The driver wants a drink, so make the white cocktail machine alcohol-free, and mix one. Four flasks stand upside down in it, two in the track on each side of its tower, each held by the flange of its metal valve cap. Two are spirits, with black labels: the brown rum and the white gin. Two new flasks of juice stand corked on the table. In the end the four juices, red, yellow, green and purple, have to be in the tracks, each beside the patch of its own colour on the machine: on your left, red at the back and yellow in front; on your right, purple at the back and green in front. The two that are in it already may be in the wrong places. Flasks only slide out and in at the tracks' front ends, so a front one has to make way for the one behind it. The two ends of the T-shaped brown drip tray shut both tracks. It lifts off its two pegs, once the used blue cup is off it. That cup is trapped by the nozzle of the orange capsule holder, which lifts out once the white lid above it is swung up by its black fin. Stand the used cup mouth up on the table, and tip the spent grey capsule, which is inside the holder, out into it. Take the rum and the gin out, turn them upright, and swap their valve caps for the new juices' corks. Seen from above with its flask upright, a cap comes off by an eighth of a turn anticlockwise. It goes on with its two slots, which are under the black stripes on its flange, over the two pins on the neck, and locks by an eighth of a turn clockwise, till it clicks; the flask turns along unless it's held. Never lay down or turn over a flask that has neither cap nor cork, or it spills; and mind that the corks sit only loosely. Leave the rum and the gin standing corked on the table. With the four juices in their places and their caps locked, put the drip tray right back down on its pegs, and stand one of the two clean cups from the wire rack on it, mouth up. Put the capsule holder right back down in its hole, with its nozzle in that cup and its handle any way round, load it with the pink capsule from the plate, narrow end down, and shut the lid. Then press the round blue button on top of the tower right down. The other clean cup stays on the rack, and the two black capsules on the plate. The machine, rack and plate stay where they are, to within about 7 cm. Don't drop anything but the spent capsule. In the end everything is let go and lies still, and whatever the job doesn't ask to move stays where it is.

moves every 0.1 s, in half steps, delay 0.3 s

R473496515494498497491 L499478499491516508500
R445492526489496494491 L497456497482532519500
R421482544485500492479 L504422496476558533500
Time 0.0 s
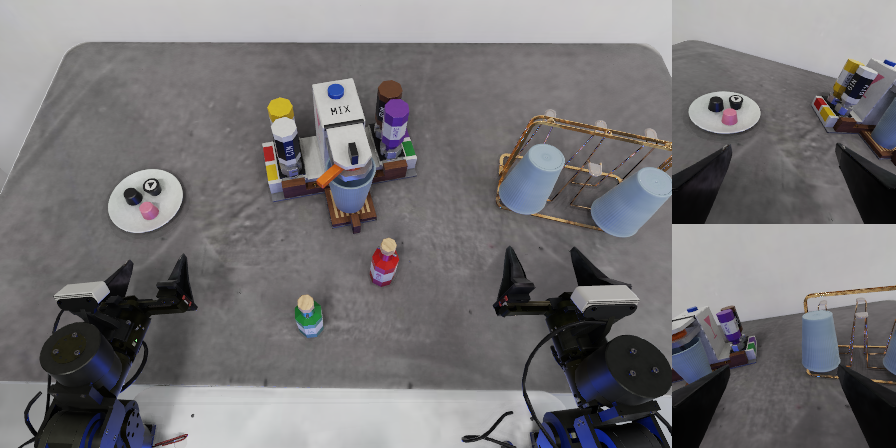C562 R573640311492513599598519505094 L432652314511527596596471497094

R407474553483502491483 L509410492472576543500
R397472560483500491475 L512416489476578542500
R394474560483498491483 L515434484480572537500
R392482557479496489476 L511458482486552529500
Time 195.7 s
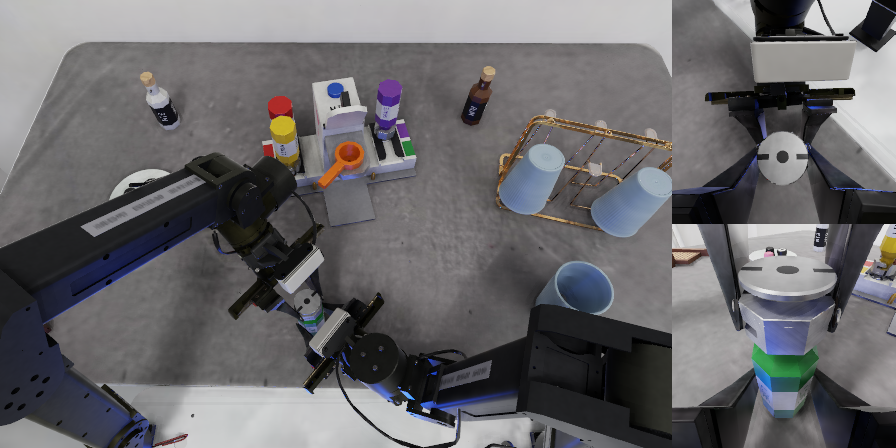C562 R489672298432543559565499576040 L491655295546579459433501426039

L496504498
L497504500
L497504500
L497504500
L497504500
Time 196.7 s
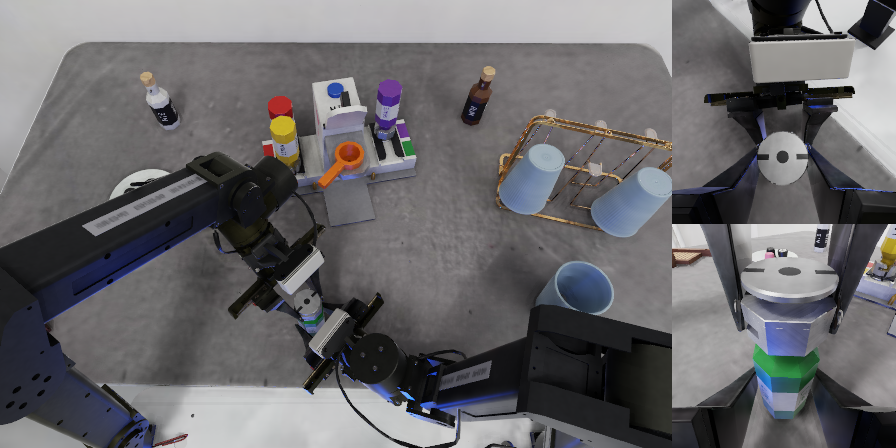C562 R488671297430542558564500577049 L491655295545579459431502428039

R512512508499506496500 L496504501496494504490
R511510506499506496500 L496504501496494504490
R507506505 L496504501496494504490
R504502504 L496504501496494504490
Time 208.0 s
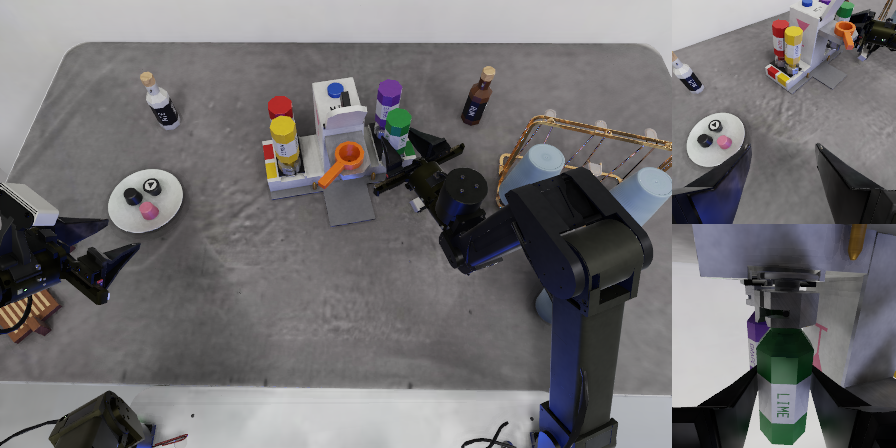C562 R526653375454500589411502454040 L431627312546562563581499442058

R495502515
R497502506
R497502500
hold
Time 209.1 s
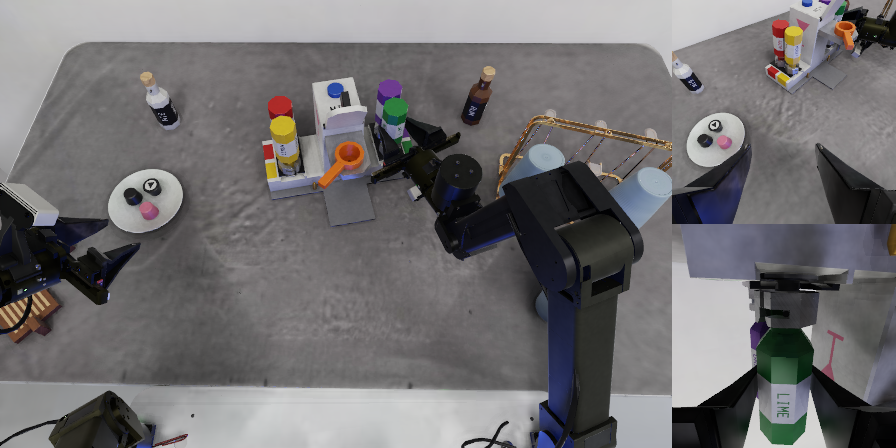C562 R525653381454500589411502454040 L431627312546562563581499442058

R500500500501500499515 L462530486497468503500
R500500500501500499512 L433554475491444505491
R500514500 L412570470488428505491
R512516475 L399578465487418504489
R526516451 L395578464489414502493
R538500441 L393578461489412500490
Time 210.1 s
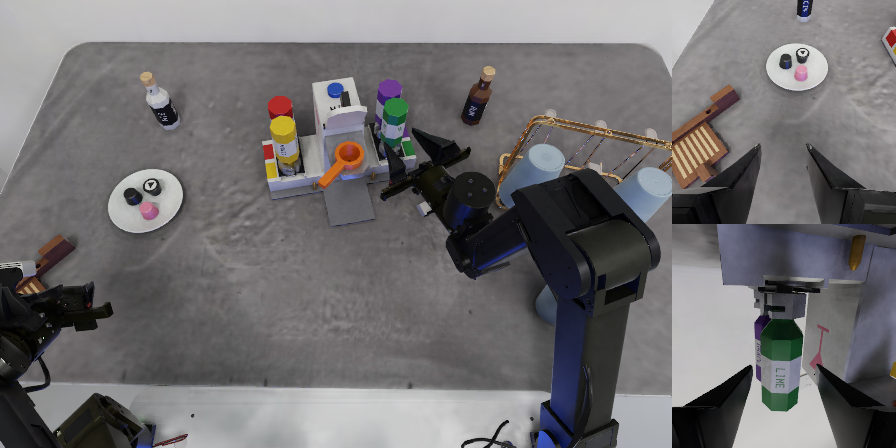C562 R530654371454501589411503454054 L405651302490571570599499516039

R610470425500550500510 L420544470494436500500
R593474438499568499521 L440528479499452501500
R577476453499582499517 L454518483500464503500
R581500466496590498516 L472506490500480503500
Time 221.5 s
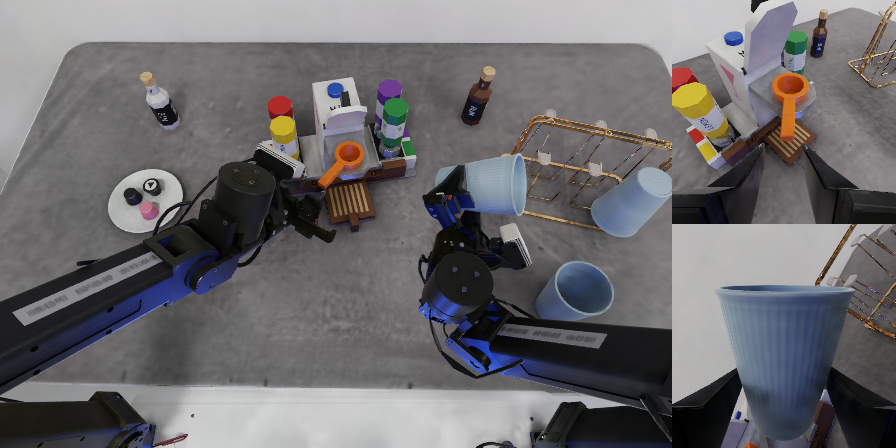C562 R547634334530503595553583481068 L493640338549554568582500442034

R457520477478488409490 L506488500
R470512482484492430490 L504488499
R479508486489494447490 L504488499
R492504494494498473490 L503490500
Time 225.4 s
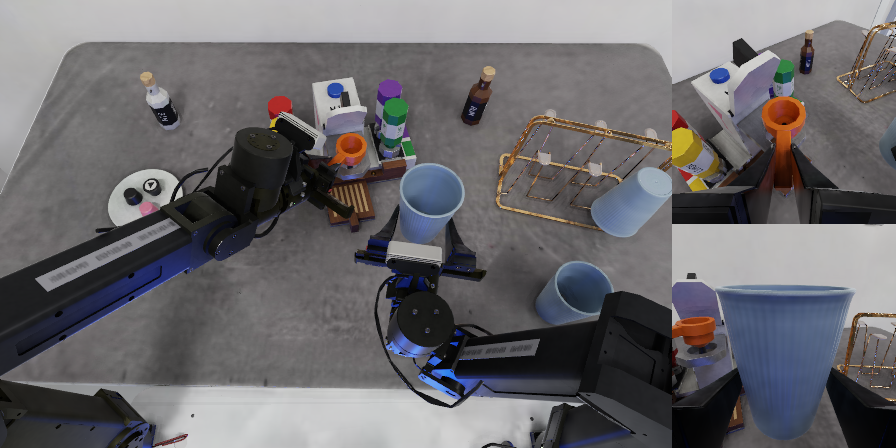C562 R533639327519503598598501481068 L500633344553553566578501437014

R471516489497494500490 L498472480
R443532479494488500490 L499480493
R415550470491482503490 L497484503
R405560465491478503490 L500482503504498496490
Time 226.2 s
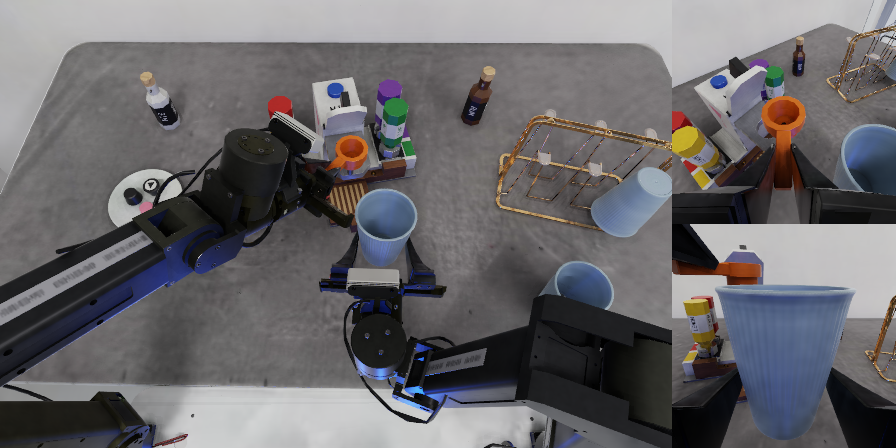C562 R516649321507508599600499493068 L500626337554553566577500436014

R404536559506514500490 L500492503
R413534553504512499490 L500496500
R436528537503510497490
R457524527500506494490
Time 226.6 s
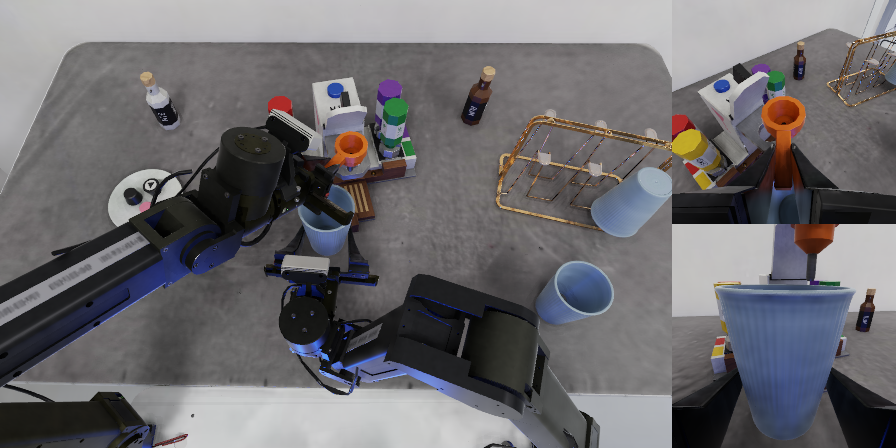C562 R495659332513506599599501487068 L500624337554551567578500437014

R480514513500504494490
R494510505
R500506500
R499504499
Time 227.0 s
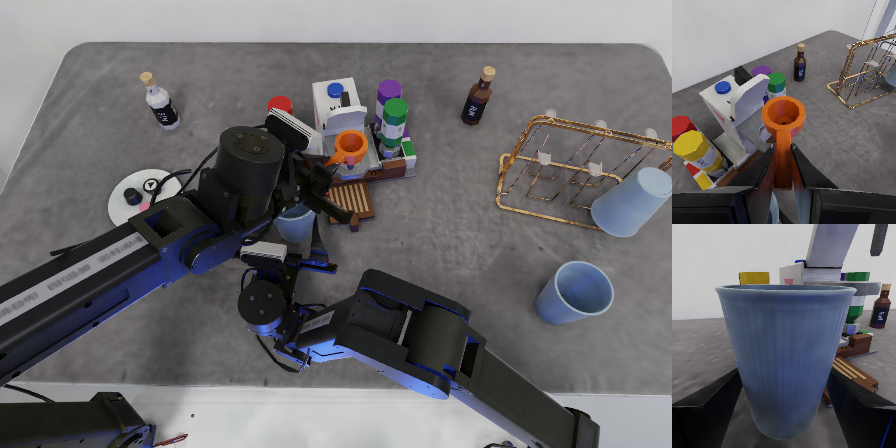C562 R483663339519504598598502481068 L500624338554551567578500437014

R499504499
R499504499
R499504499
hold
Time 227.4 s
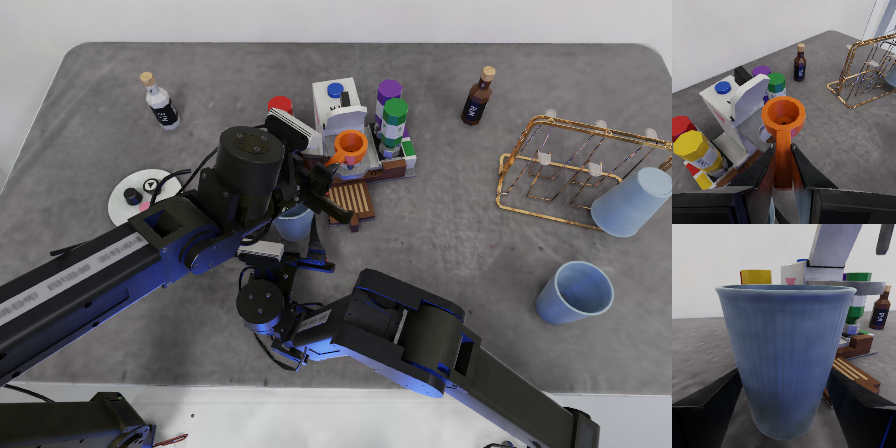C562 R483663339519503598598501481067 L500624338554551567578500437014

hold
hold
hold
R508508517
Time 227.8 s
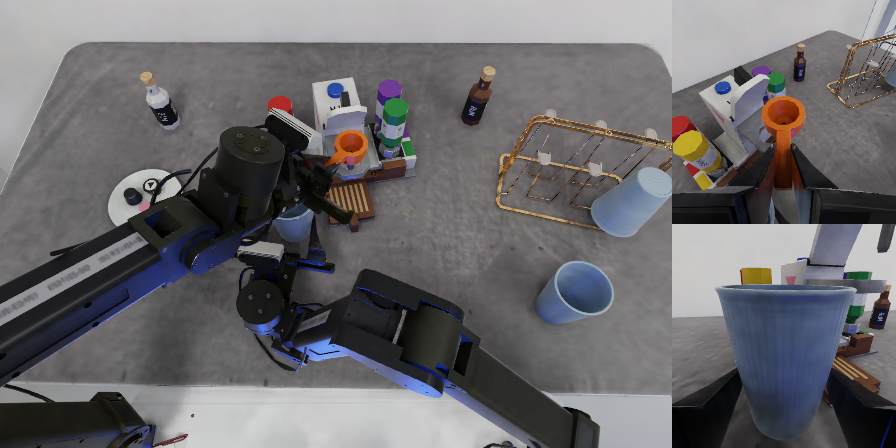C562 R483664339519503598598500481067 L500624337554551567578500437014

R517514533
R524518546
R525516548
R527512538
R530506527
R536502524
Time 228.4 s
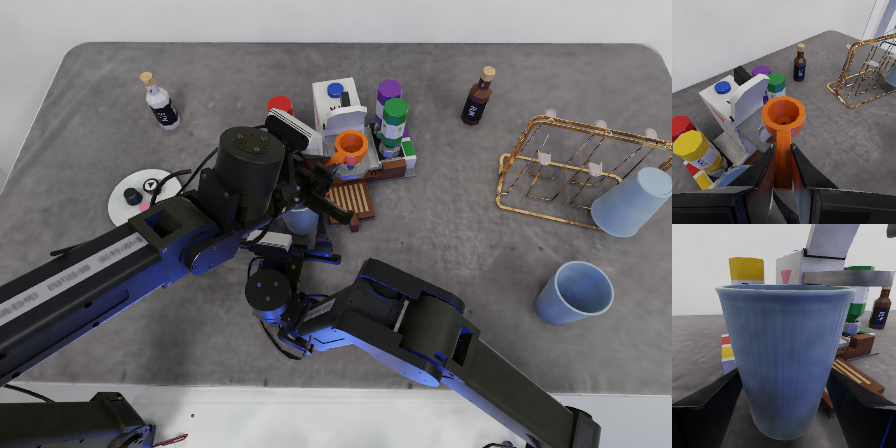C562 R487666345521503598598499479067 L500624337554551567578500437014

R537494525
R539494524
R539496521
R540496520
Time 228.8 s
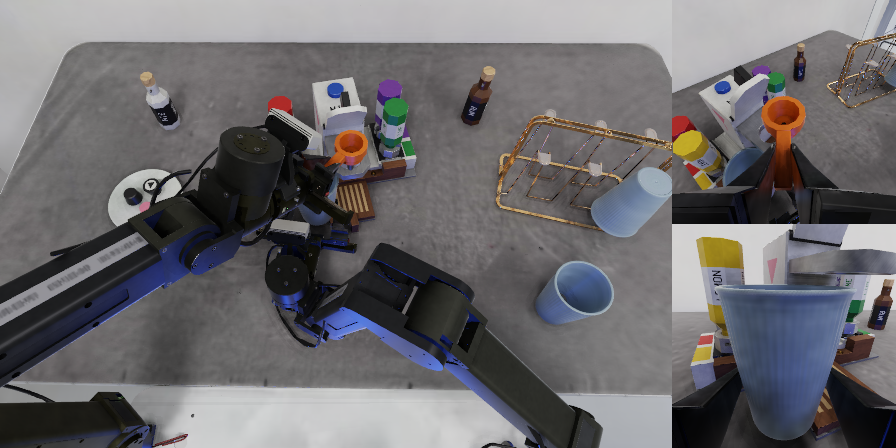C562 R494669350520504598598498480067 L500624337554551567578500437014

R543494517
R541496514
R538496514
R519494509
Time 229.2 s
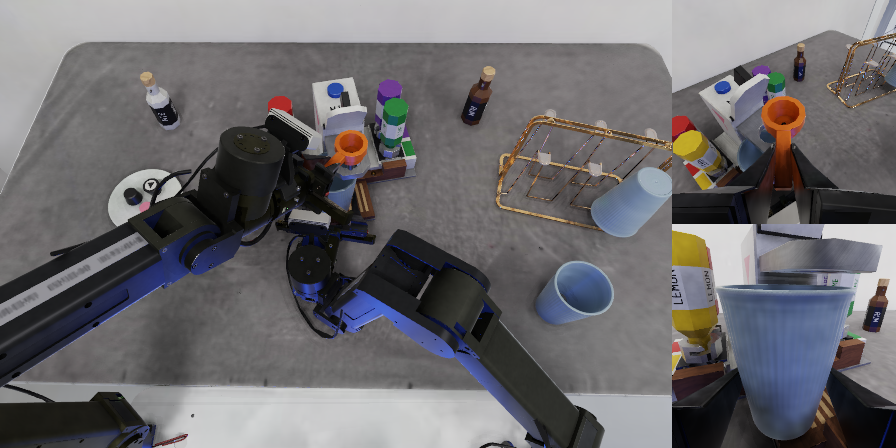C562 R502669354520504598598499480067 L500624337554551567578500437014

R507494505
R499500501
R499506501
R499506501
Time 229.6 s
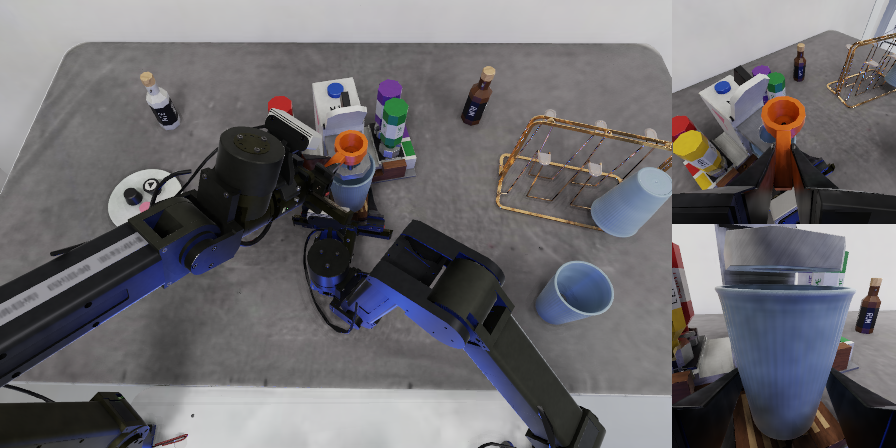C562 R508669356521504598598499479067 L500624337554551567578500437014

R499504501
R500504500
hold
hold
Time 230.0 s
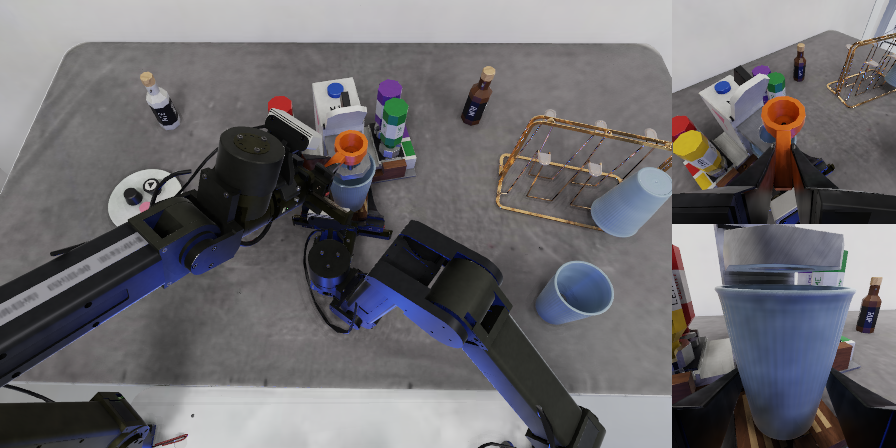C562 R508669356520503598598500480067 L500624337554551567578500437014

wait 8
R499502501500498497523
R499502501500498497523
R500502500500500497519
R501490499
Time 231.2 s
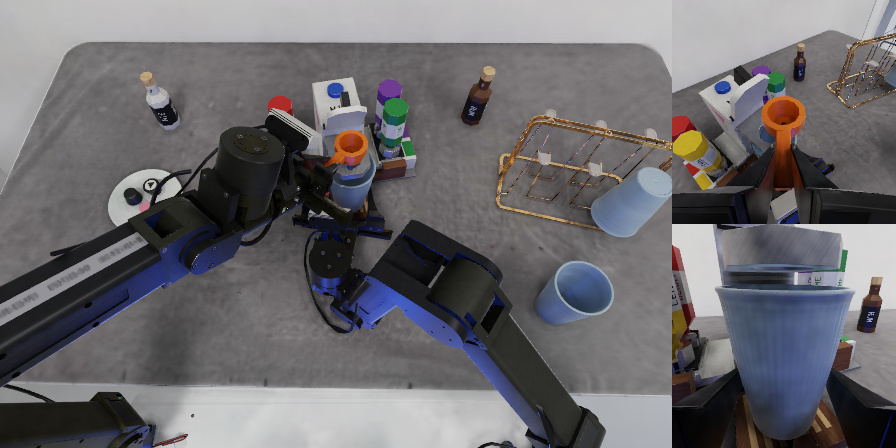C562 R508669356520503598598501480069 L500624337554551567578500437014

R501490499
R500492500
R501494499
R501496499
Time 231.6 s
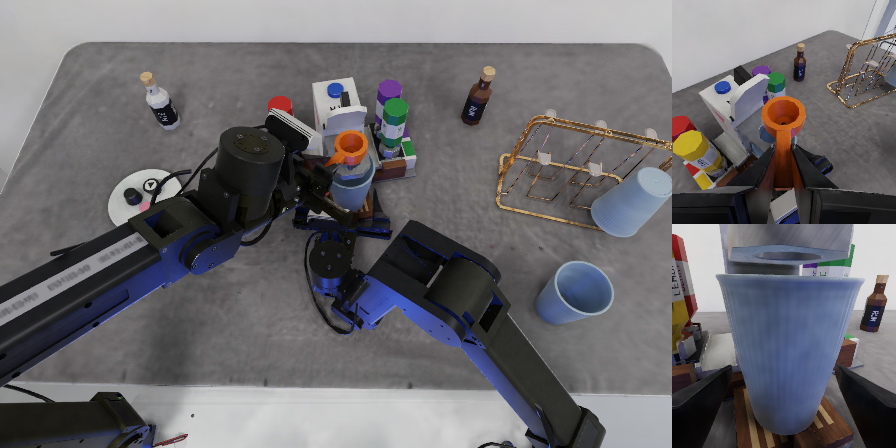C562 R507670356518504598598499482089 L500624337554551567578500437014

hold
R497498479
R492496456
R488478440
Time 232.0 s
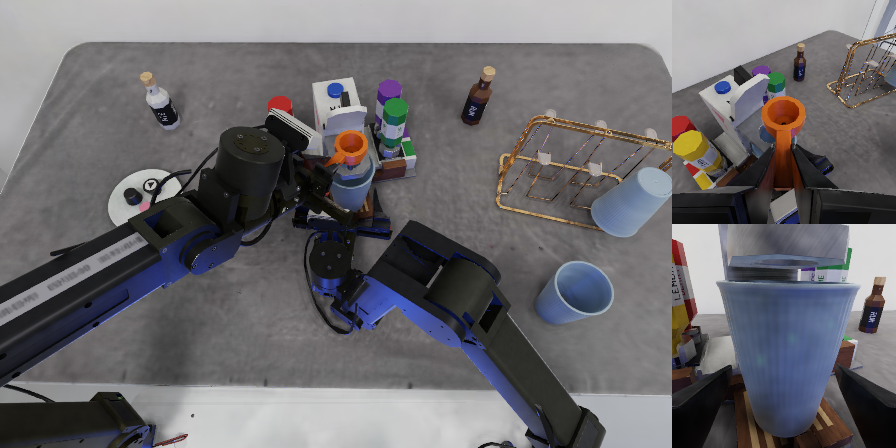C562 R507670356519503598598499481089 L500624337554551567578500437014

R490460439
R515454448494494503500
R539458453489488502500
R571458456481478504500
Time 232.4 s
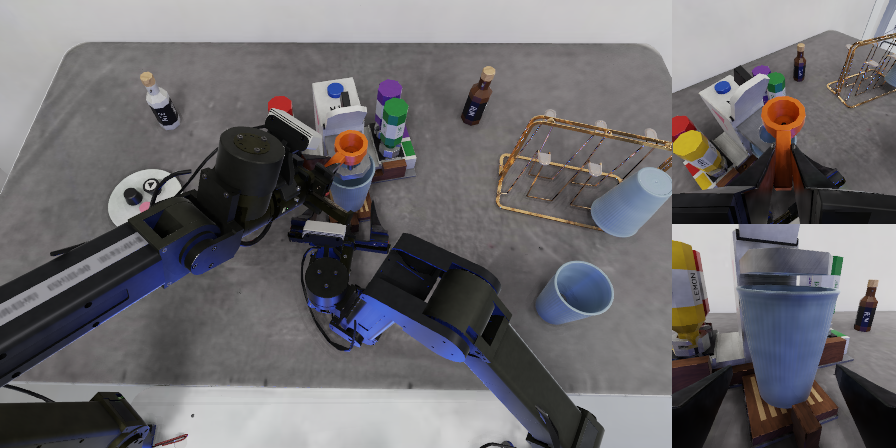C562 R505667348518503598598499482089 L500624337554551567578500437014

R589458455476468503500
R599456454472464502500
R599458451469462499500
R597462448466460496500
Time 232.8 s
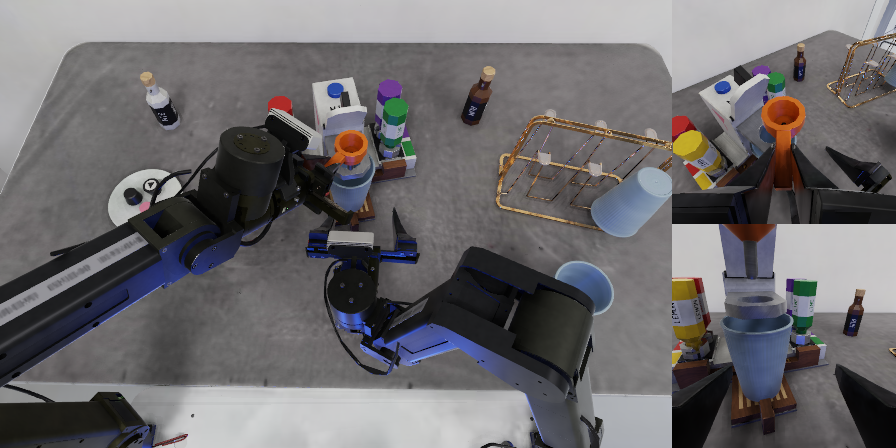C562 R516656337509511599600499491089 L500624337554551567578500437014

R597466446466460493500
R598472441464458487500
R599474436464458484500
R596472433464456484500
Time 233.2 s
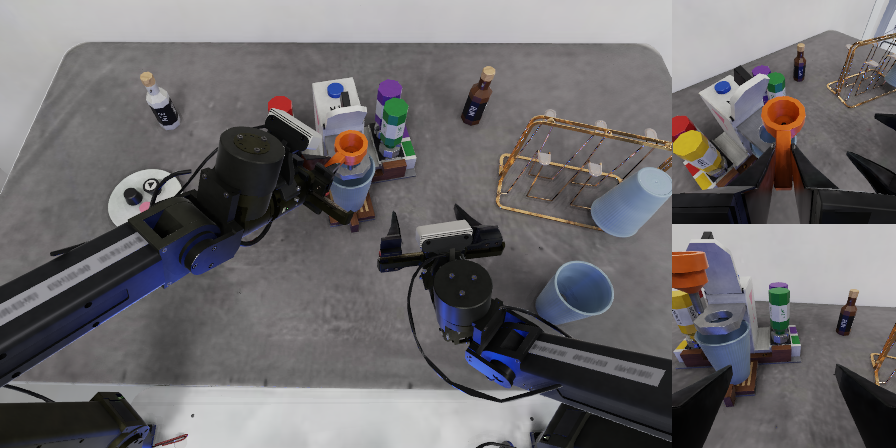C562 R537643329486527595599502514089 L500624337554551567578500437014

R593468430465454483500
R577468434471454486500
R562468437475456491500
R539478450482464492500
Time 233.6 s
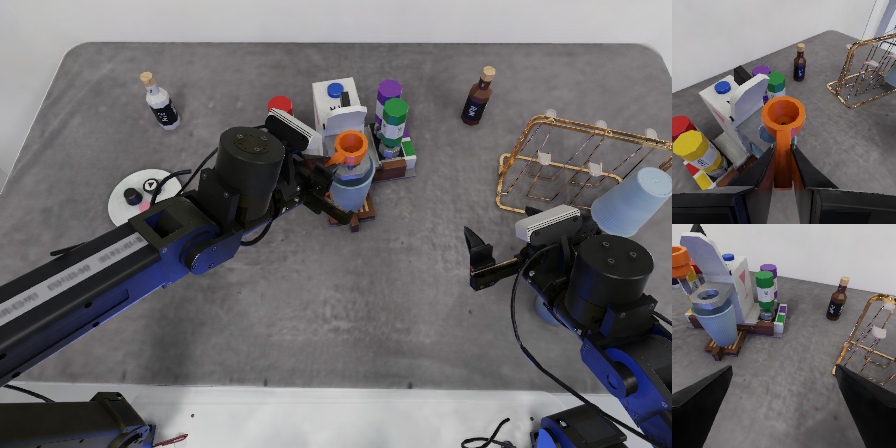C562 R560635320471547583594499533089 L500624337554551567578500437014

R523482463490472495500
R505490476496482498500
R495492488500490500500
R490492495503494503500
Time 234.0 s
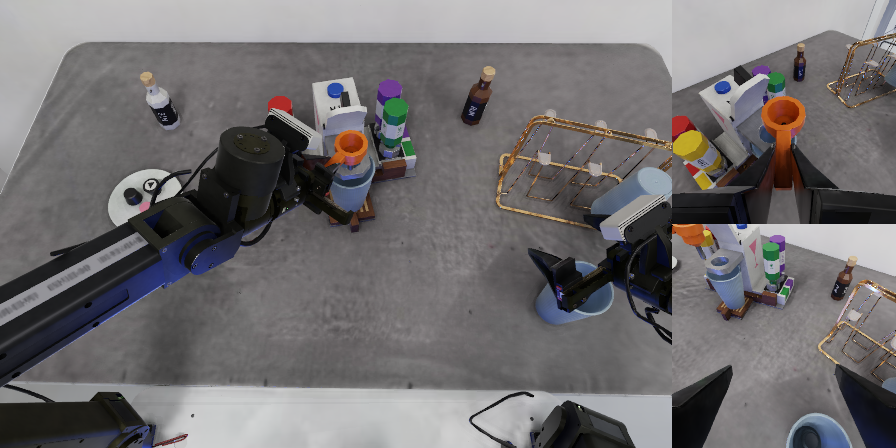C562 R574629311460561568586500551089 L500624337554551567578500437014

R493492498
R493492498
R493494498
R496494498
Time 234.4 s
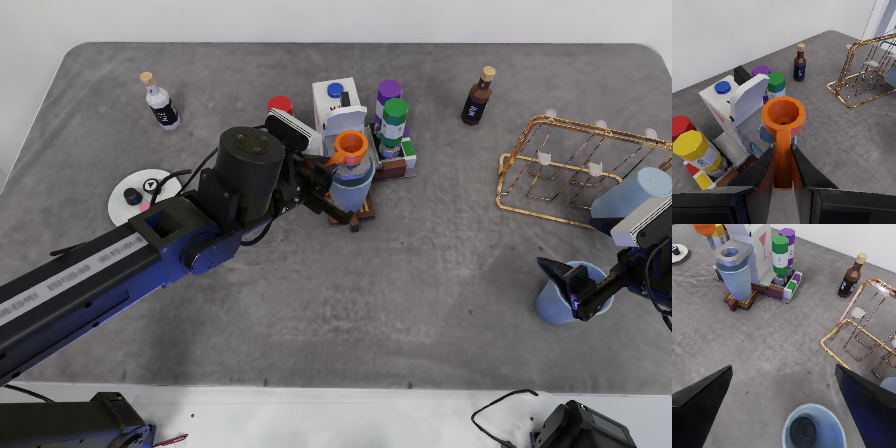C562 R575628309458563565583499555089 L500624337554551567578500437014

R497496500
hold
hold
hold
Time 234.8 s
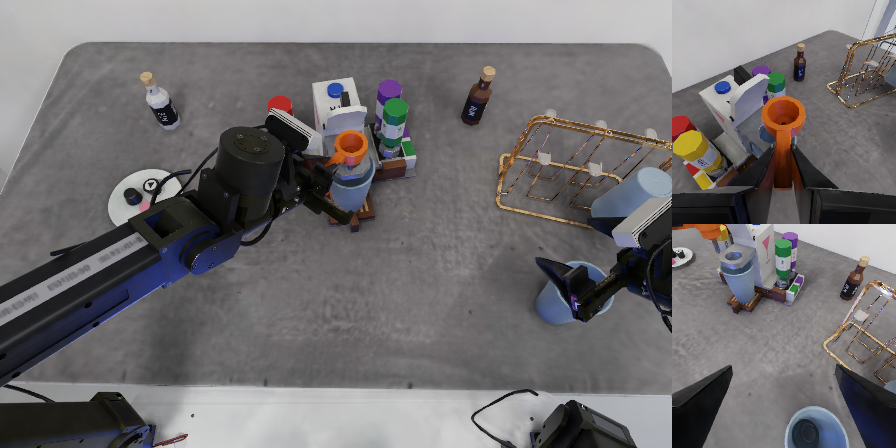C562 R575628309456562565583500556089 L500624337554551567578500437014

L498508518
L497514535501498499490
L499526540
L502530534
L502540523
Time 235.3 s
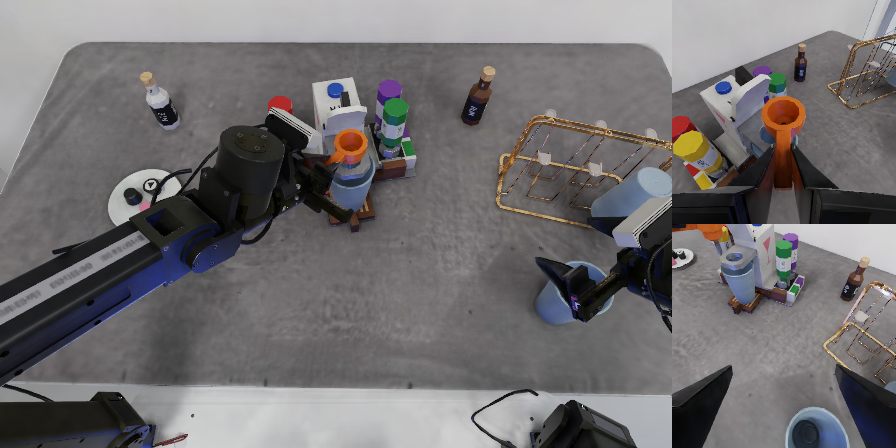C562 R574628309456562565583500556089 L500625339554551567578500438014

L501548516
L503542509
L503532506
L503526503
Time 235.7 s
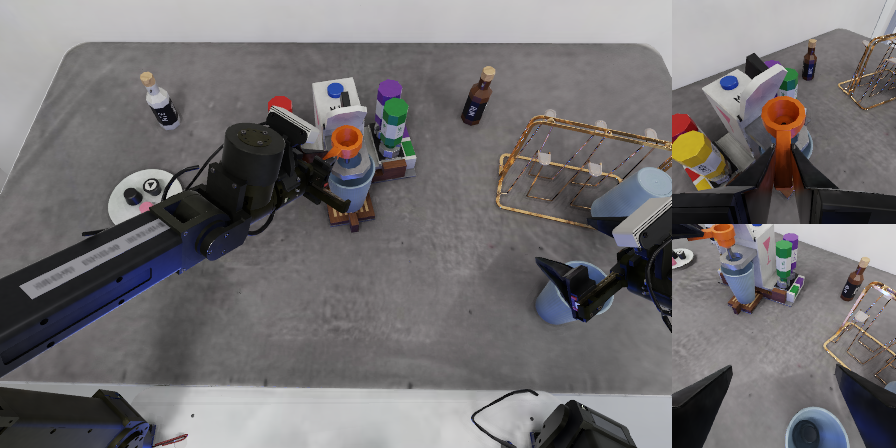C562 R574628309456562565583500556089 L499630345553550568579500439014

L503528503
L504524504
L504520504
L501524504
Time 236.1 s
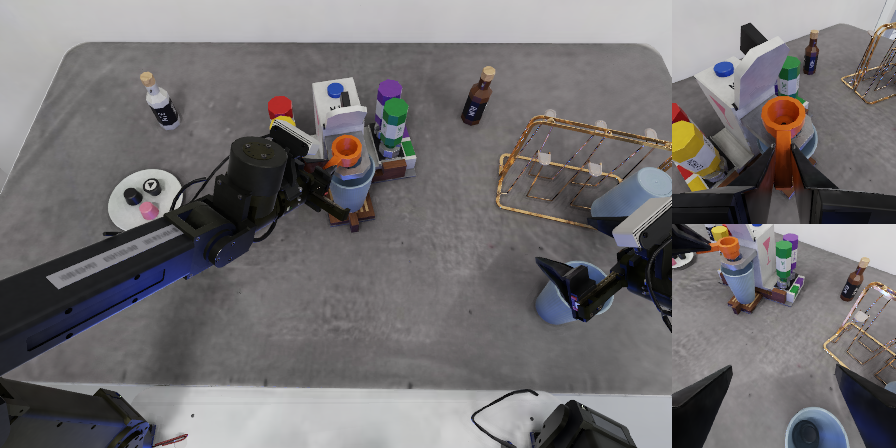C562 R575628309456562565583500556089 L499638346553550568579500439014

L500528503500502503490
L500518503
L500508503
L500506503
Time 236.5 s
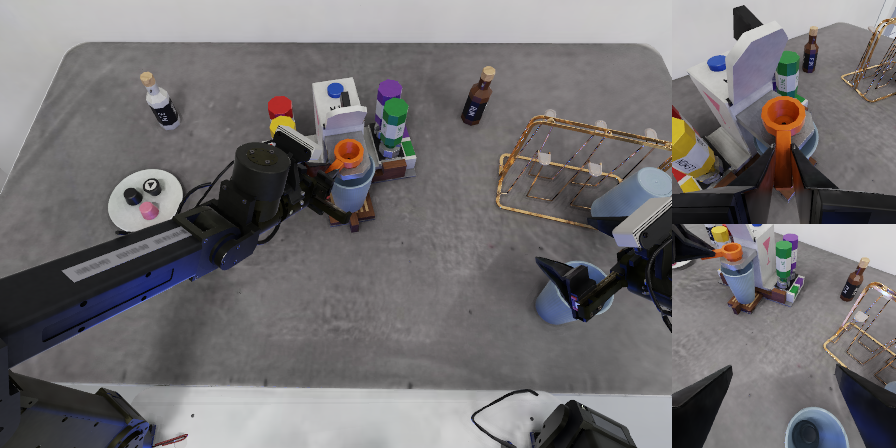C562 R575628309456562565583500556089 L500641346554550568579500438014

L500504503
L499504501
L499504501
L500504500
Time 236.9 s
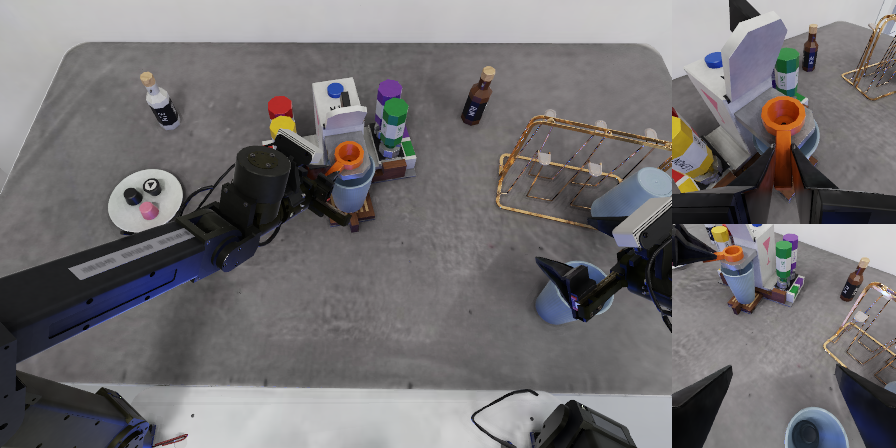C562 R575628309456562565583500556089 L500642347554549568578500438014

L500504500
L500504500
hold
L500504500500500500521
L499504501500500500521
L499504501499500501516
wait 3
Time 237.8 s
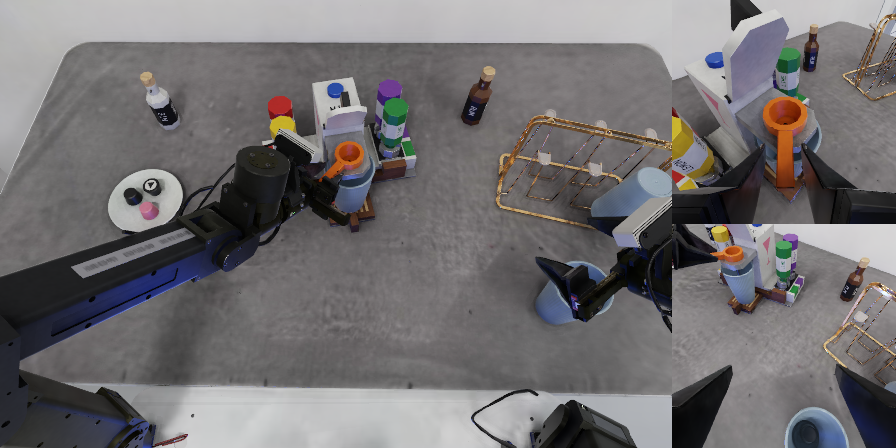C562 R575628309456562565583500556089 L500642347554549568578500438033

hold
hold
hold
L488488481
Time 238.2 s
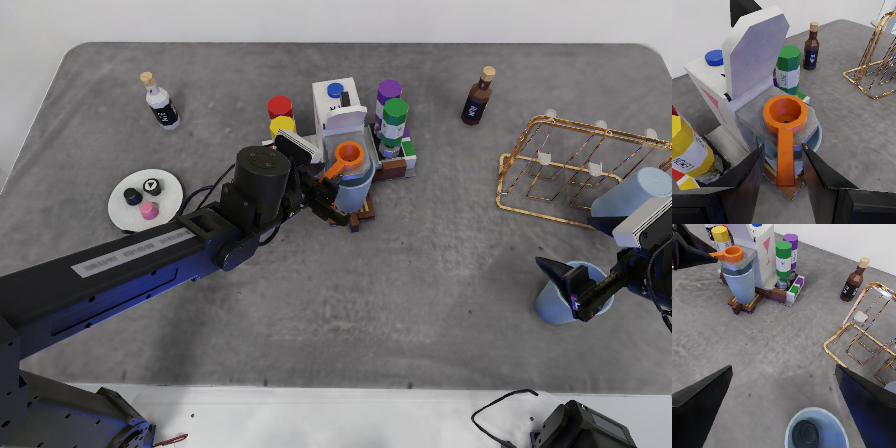C562 R575628309456562565583500556089 L500643347554550568578500438034

L474476466
L453476461496494501500
L439488467490488507500
L403506475477476513500
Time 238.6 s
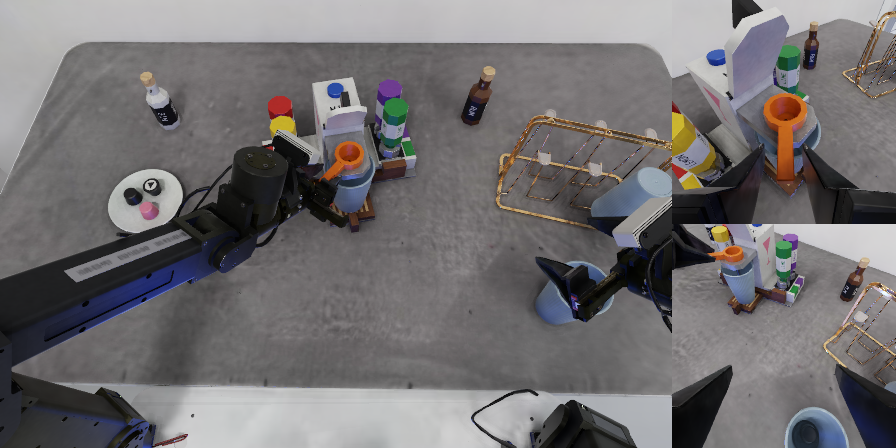C562 R575628309456562565583500556089 L498641345554550568578501438034

L373518484467464520500
L357532493460456521507
L357538499460452518507
L362552508460452515507
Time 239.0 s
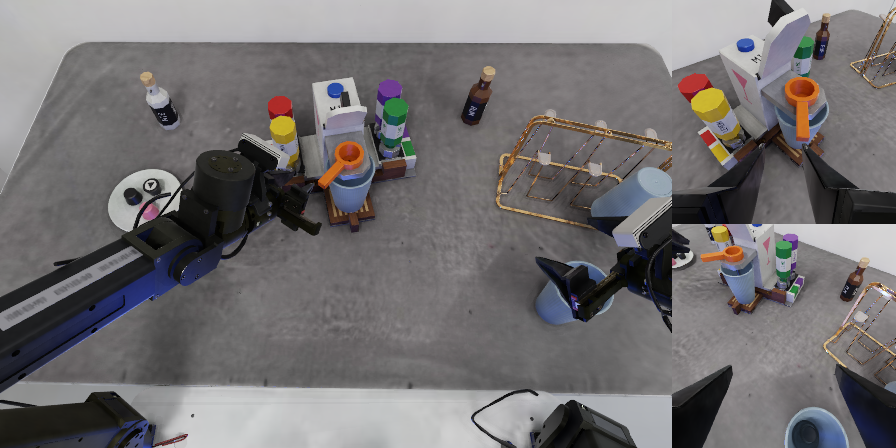C562 R575628309456562565583500556089 L485638340545558568583500445034

L368556516461452511500
L372564521466450507505
L376564522470450503500
L376560517473450500500
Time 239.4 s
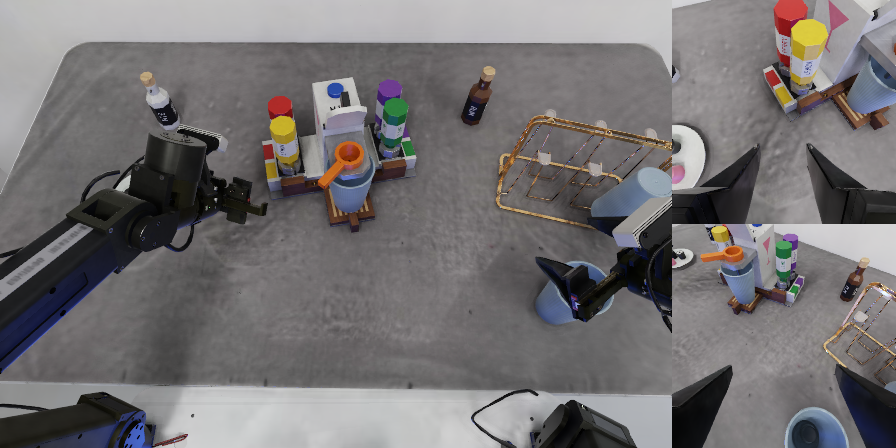C562 R575628309456562565583500556089 L458646342518578560596500472042

L374554511477450499500
L385546503482456498500
L398540499485460498500
L428526496490472498500
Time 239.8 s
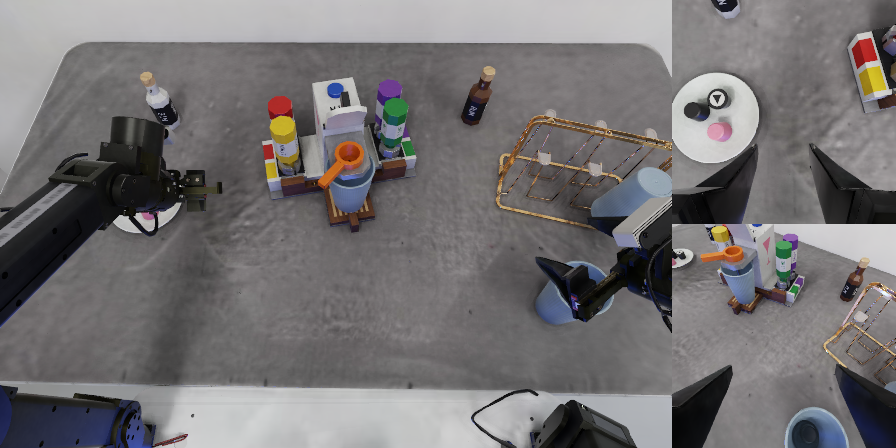C562 R575628309456562565583500556089 L437657346501588547600499500046

L448518497493478498500
L473508498496488498500
L489504497497494500500
hold
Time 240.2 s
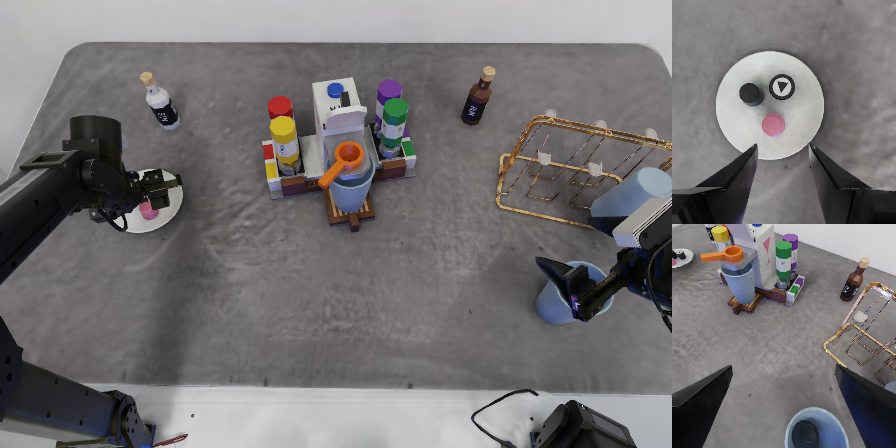C562 R575628309456562565583500556089 L416665346490593536596499527046

hold
R485500498510484488500 L497522506
R469498496521466475500 L494542514
R452498495533448462491 L491550517
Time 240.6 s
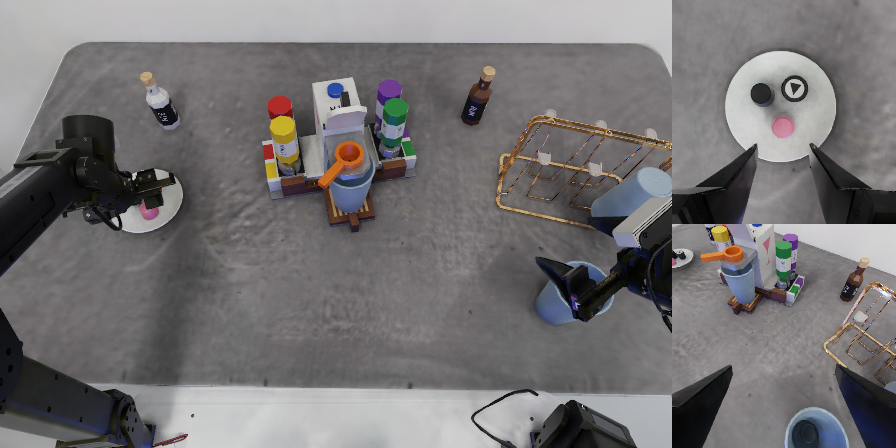C562 R575628309456562565583500556089 L414665346490593535595499530046

R444500495541436453491 L491548517
R441500495549432449488 L491542517
R442500496551434450493 L492538515
R443498498556434451490 L495522510
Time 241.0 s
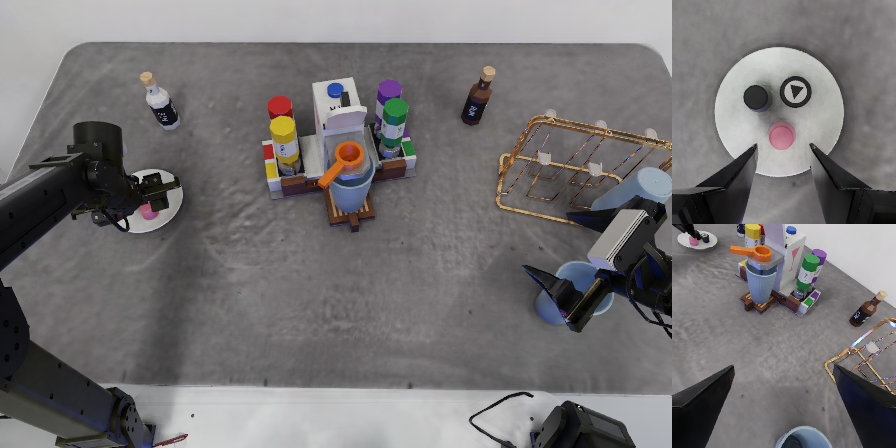C562 R567627308449559563565478573084 L413673349490593534595500530046

R443498498557436453493 L497508503
R441498498558436454490 L499502499500498500460
R441498498561436454493 L499502499500498500460
R442498499564438457490 L499502499500500500468
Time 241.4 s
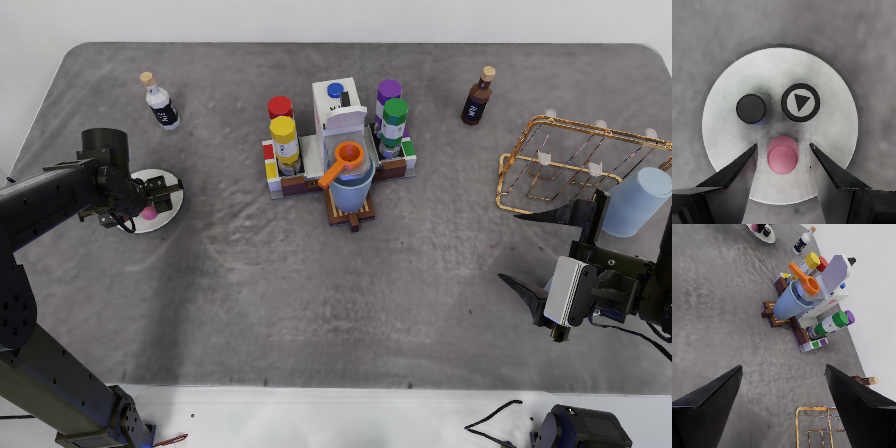C562 R554626307439555557516439577070 L412678351489593534595499531046

R442498499565438459493 L500502497500500500473
R441500501568440461492 L500482497500500500473
R441500501569440463495 L500460497500500500473
R441500501572442466500 L516446491506502497490
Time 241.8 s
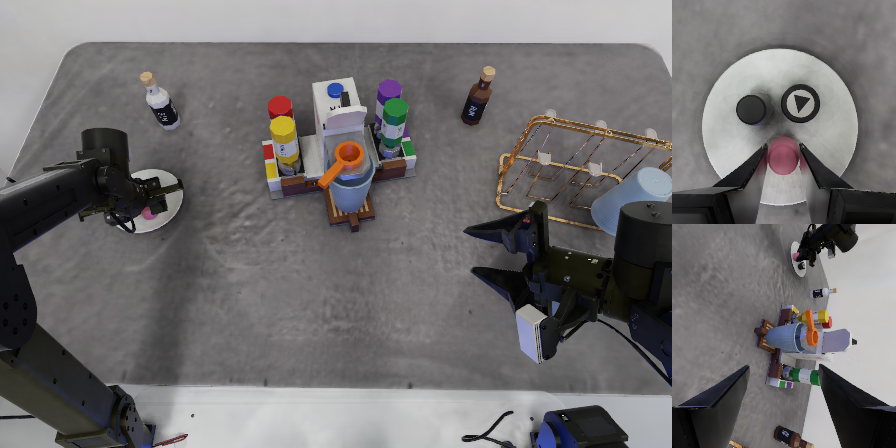C562 R542624306430551549469416543058 L412678351489593535595499531028

R441500501573442467500 L535448484512504495490
R439500499575442469500 L573452467519508485490
R438498501575444472500 L601450456526512476490
R445498502570450476500 L615444453530516467490
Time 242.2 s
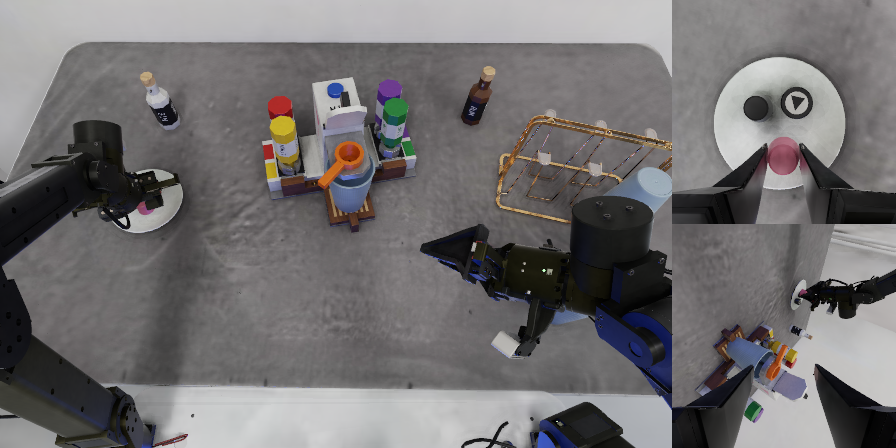C562 R529624304421547540444418486052 L413671350490592537595498530028

R450496502566454480500 L618440456528516460490
R465498503553466486500 L619442455522518453490
R474498502539476492500 L618440453516520450490
R486500502520488495500 L619440449508522447490
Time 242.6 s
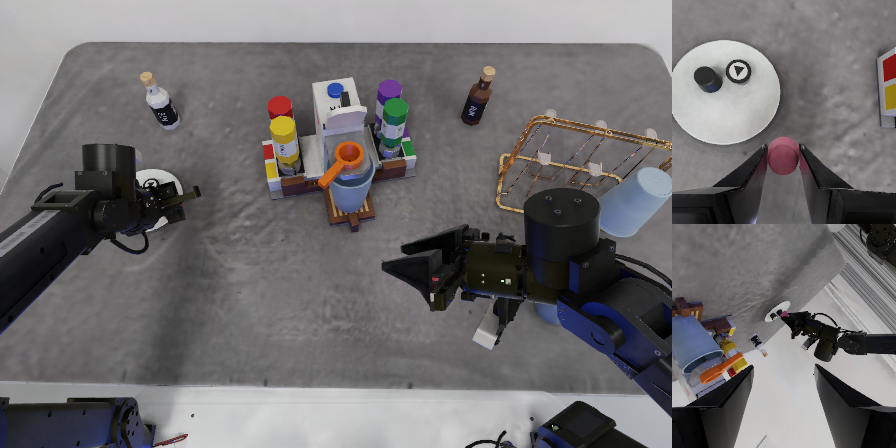C562 R518623303416544531447441439052 L429663342504587549596483522028

R494504503507496496500 L619440449501526442490
R500502503 L619442446489528442490
R500502503 L620440444484530441490
R500504503 L620436444474534442490
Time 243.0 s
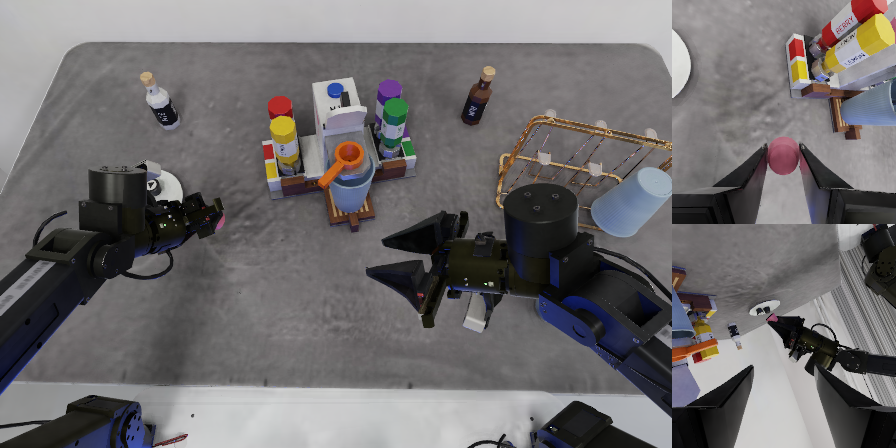C562 R513623303413542527457463417052 L455651331541573554585448505028

R500506503 L620432444468536445490
R501504504 L618434442459538450490
R503504503 L613436442454540456490
L595442450455536466490
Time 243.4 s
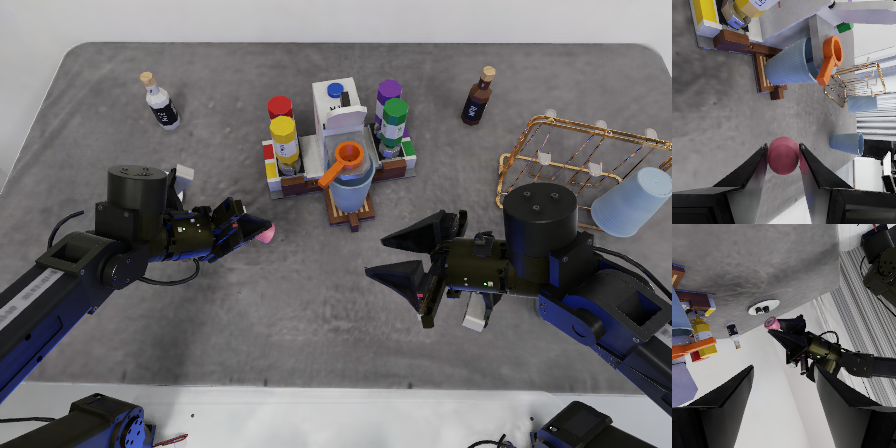C562 R513622303413542526458464417052 L477641321575558533561421499028

L580450453459534473490
L556464467467526482490
L541472473475520488490
L519482485489510494490
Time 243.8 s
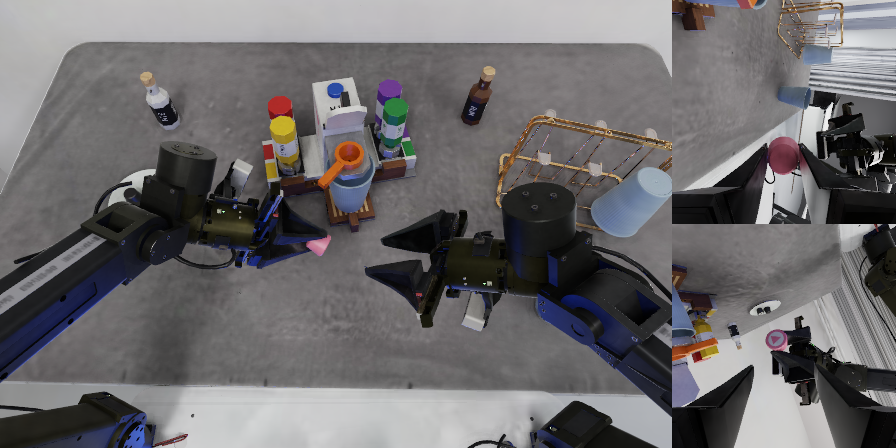C562 R513623303413542527457464417052 L497631311591541499541410512028

L507490490496504496490
L501494499
L501494499
L500494497
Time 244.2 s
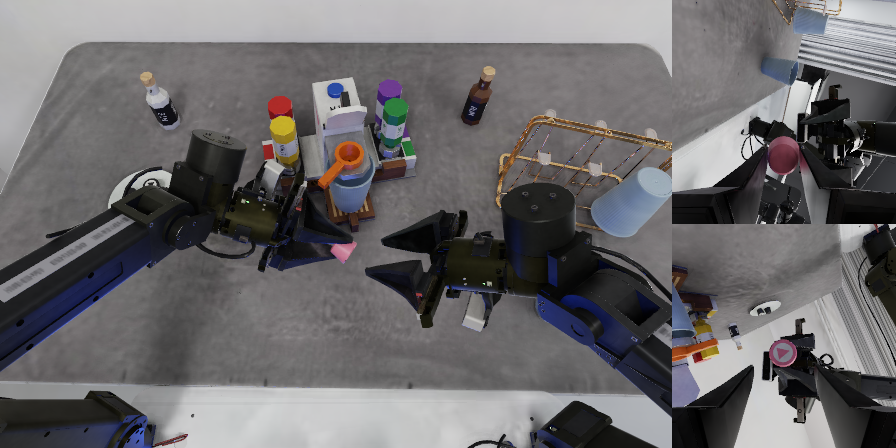C562 R513623303414543527457464417052 L504627307593534484537409521028

L502494496
L500494497
L500496497
hold
